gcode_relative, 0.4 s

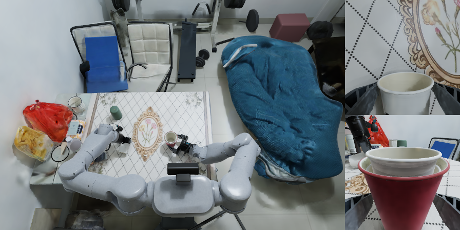R 387 47 54, 49 84 -22, 86 -51 0, 76. L 387 354 38, 17 -25 -95, -23 -95 21, 70. Camera -103 35 1315, 48 0 -88, -1 -100 -1

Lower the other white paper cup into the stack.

T1 G91 G1 X0.0 Y0.0 Z0.0 A0.0 B0.0 C0.0 S69.6
T2 G91 G1 X-1.1 Y-0.4 Z47.7 A0.0 B0.0 C0.0 S63.4
